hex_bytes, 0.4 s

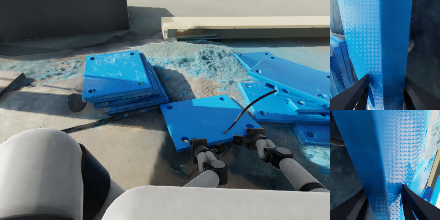R 433 666 487, 0 60 80, -4 -80 59, 40. L 153 667 420, -14 61 78, 12 79 -59, 40. Base. Camera 739, 2 72 69, 100 -3 0

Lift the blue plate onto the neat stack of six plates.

801A517087C1804778FFF81B5CB6E48027F37EAFF48008007F9
